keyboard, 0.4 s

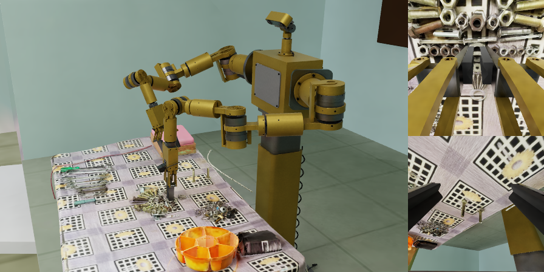R -145 765 1881, 38 90 -23, 51 0 86, 89. L -139 848 1604, -3 100 0, -36 -1 93, 9. Camera 867, 0 34 94, 100 0 0

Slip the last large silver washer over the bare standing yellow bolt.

R> z2 L> f4 s1 z2
